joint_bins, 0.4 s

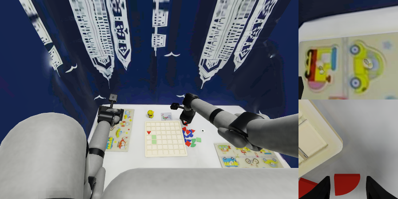R joints -27 7 -33 -54 -35 50 -55, 547 -164 18, 0 0 -100, 84 -55 0, 34. L joints 6 15 0 -96 -1 41 1, 581 286 69, 71 16 -69, -2 -97 -24, 89. Torso joints 708. Base. Camera 65 61 703, 70 0 -71, 0 -100 0

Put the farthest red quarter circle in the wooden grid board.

129 122 134 137 123 123 130 50 128 128 128 128 128 128 128 253 128 128 128 128
